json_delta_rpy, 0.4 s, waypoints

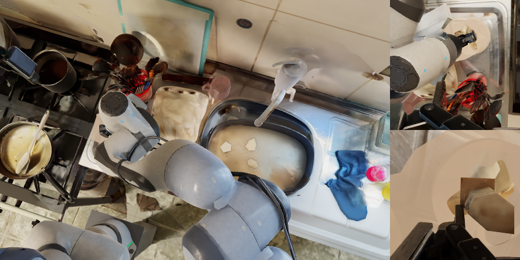R 347 308 231, -5 12 -99, -38 92 14, 53. L 332 435 694, -10 -23 -97, 0 97 -23, 88. Camera 186 -1 1368, 22 7 -97, 30 -95 0

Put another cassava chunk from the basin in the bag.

{"right": {"position": {"x": 3.1, "y": -24.1, "z": 119.5}, "rotation": {"roll": -0.2, "pitch": 0.0, "yaw": 0.1}, "grip": 0.61}, "left": {"position": {"x": 0.0, "y": -0.2, "z": 0.1}}}
